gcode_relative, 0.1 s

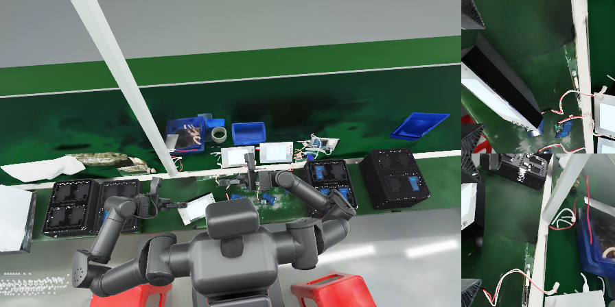R 388 2 185, 30 71 -64, 30 -71 -64, 108. L 316 231 135, 24 -56 -79, -37 -81 46, 108. Camera -118 0 1409, 48 -3 -88, -10 -100 -2

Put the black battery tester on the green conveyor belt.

T1 G91 G1 X3.4 Y-10.4 Z7.0 A-0.2 B0.0 C-2.0 S107.6
T2 G91 G1 X1.7 Y-3.7 Z0.2 A1.3 B0.1 C-3.1 S108.0
